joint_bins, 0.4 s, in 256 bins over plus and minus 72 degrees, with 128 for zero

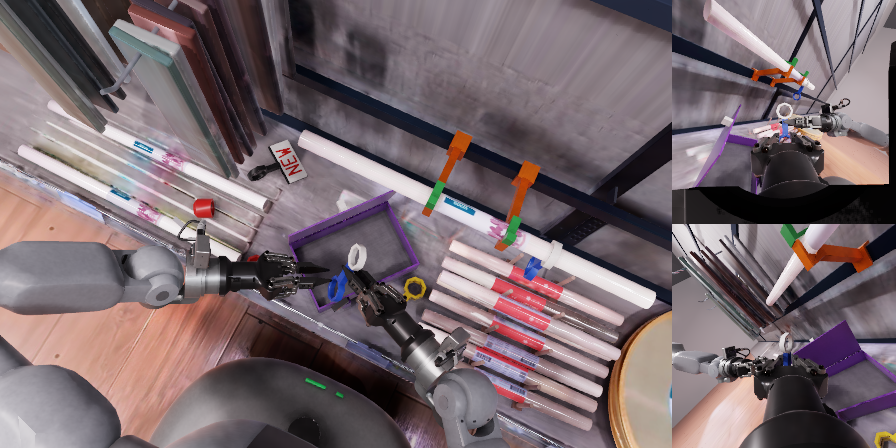R joints -62 55 0 109 59 -25 -22, 393 60 284, 40 90 -16, 65 -40 -64, 18. L joints 20 -11 62 -114 -81 -18 20, 362 96 276, 48 -84 -26, -69 -55 48, 24. Camera 181 -19 1291, 26 13 -96, 45 -89 0

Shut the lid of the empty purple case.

129 126 127 129 130 129 129 0 128 132 128 133 127 127 136 0
